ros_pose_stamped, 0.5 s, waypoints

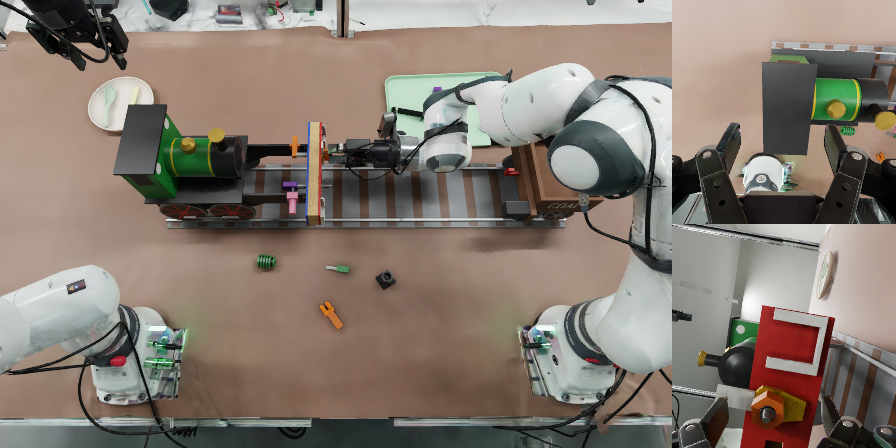R 435 46 145, 0 100 0, 20 0 -98, 76. L 445 457 456, -1 1 -100, 3 -100 -1, 70. Camera -92 21 1039, 35 1 -94, 0 -100 -1
right_pose: {position: {x: 0.4349, y: 0.0464, z: 0.1450}, orientation: {x: -0.703, y: -0.072, z: -0.073, w: 0.704}}
right_gripper: {position: 0.0763}
left_pose: {position: {x: 0.4446, y: 0.4572, z: 0.4564}, orientation: {x: -1.000, y: -0.017, z: 0.003, w: 0.005}}
left_gripper: {position: 0.0699}

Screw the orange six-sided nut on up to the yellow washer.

right_pose: {position: {x: 0.4292, y: 0.0406, z: 0.1515}, orientation: {x: -0.699, y: -0.078, z: -0.082, w: 0.706}}
right_gripper: {position: 0.0758}
left_pose: {position: {x: 0.4447, y: 0.4570, z: 0.4564}, orientation: {x: -1.000, y: -0.017, z: 0.003, w: 0.005}}
left_gripper: {position: 0.0697}
